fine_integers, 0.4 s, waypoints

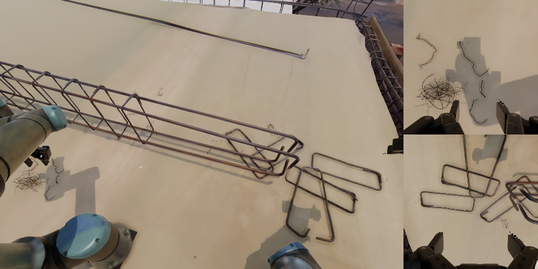R 378 -405 418, 48 2 -88, -3 100 1, 87. L 161 739 138, -10 12 -99, 43 -89 -15, 53. Camera 1 -1 800, 59 19 -79, 30 -95 0
37773,-40489,41789,-366,26401,183,8729,16051,73937,13751,-29242,-6733,1138,5305

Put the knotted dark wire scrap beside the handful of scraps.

37774,-40489,41788,-365,26401,184,8734,15836,73729,16234,-29230,-6728,1103,5215
